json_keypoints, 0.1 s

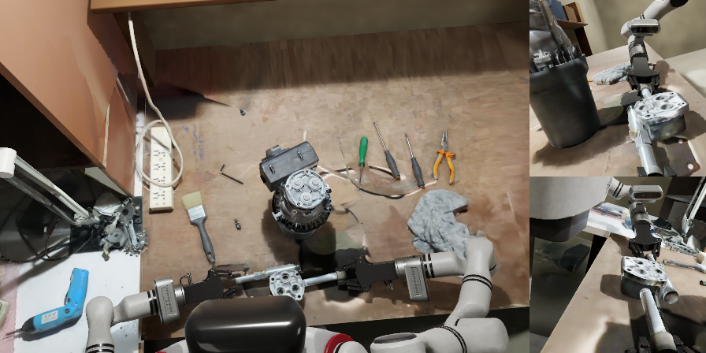R 188 -229 23, 1 92 -39, 95 11 29, 27. L 196 42 25, 19 -93 -31, -95 -10 -28, 22. Camera 63 -39 1130, 35 -1 -94, -8 -100 -2
{"right": {"points": [186.6, -339.3, 69.4, 166.0, -231.4, 15.8, 210.5, -226.3, 29.3]}, "left": {"points": [173.1, 153.3, 63.1, 176.3, 39.6, 19.4, 216.1, 43.9, 31.3]}}

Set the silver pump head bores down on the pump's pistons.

{"right": {"points": [187.5, -338.7, 75.4, 176.8, -228.7, 27.7, 196.1, -226.6, 32.3]}, "left": {"points": [177.0, 154.1, 68.8, 187.5, 40.8, 29.5, 206.9, 42.8, 34.1]}}
